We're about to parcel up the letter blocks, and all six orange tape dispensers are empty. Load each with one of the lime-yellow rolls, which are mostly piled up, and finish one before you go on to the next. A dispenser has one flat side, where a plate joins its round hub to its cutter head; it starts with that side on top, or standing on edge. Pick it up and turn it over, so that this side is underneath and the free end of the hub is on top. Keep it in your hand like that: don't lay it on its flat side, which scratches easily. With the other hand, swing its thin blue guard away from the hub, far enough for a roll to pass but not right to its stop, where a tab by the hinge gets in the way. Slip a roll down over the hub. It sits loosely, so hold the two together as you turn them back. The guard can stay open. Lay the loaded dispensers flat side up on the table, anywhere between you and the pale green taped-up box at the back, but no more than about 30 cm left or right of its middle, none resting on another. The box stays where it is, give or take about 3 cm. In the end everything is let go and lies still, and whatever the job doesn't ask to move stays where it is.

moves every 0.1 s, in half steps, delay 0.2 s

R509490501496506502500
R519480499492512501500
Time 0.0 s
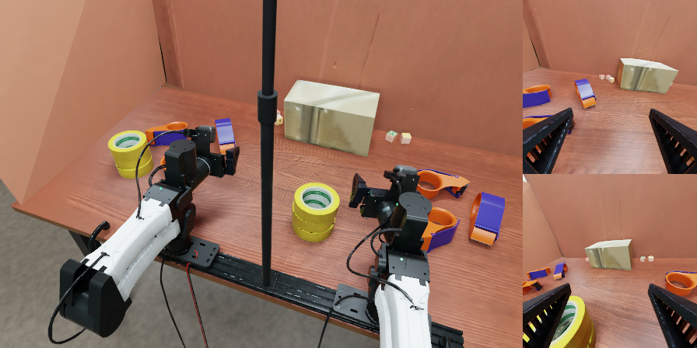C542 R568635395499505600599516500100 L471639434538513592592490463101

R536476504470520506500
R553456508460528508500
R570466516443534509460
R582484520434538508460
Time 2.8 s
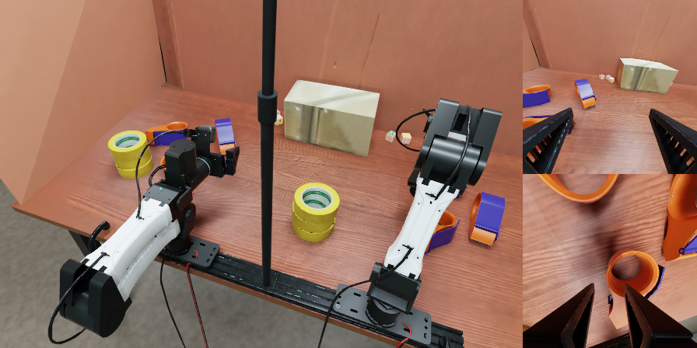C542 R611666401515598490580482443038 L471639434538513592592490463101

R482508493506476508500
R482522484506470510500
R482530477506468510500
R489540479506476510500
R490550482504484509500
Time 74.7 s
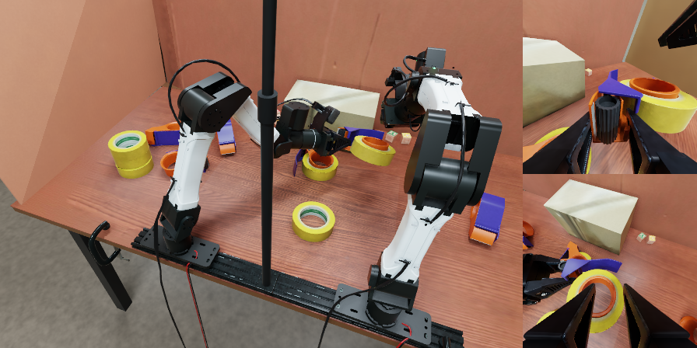C542 R586618443499563578600494506049 L562643449590535528540466415040

R484474524566506496500 L455432569430444519490
R470504502557504502500 L427424570432436518490
R460526488550502505500 L413410567435430516490
R453564470535500505500 L410400538441432514490
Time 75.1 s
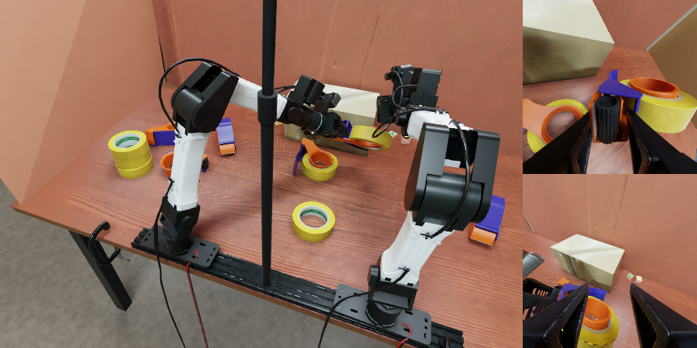C542 R583612450501526597599486503053 L556641455572563529566449445040

R448588459526498504500 L411396511447438514490
R455592469512498504500 L431416486459456511490
R465592484502500504500 L450438473471472508490
R483564501 L471464482484484502490
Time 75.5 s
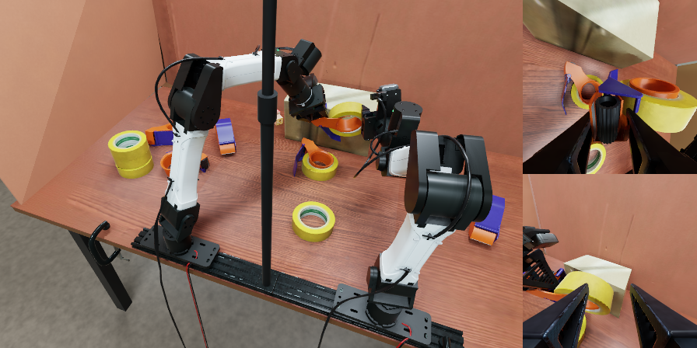C542 R572619445494501600599485506053 L540628457551582525586450488040

R494544507497506503500 L483480490492492501490
R506528504495508504500 L490484496
R511518500497508503500 L492484497
R514512496497508503500 L492484497
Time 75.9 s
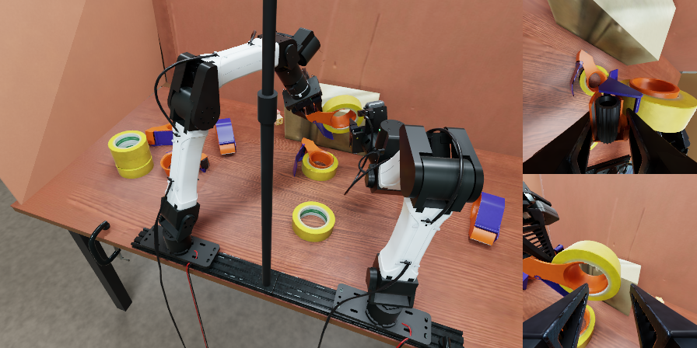C542 R568626447492501600598485508053 L537626455547585523588452498040

R512512497497508503500 L494484496
R512510497497508503500 L494484496
R512512497497508503500 L495484498
R509510496497506503500 L496488500
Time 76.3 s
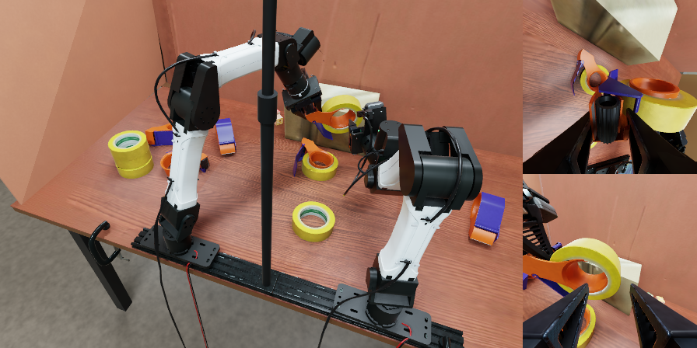C542 R568626447493500600599485507053 L537625454547585522588452499040

R507510495 L496490500
R503508497 L497490499
R501504497 L499490498
L499490498
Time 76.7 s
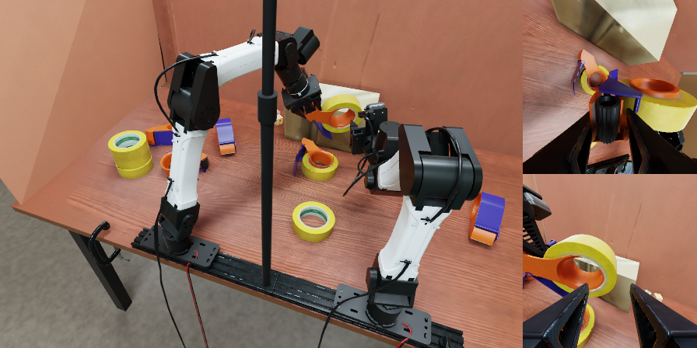C542 R569627446495502600599487505053 L536625455547585522588452499040

L501494497
hold
hold
hold
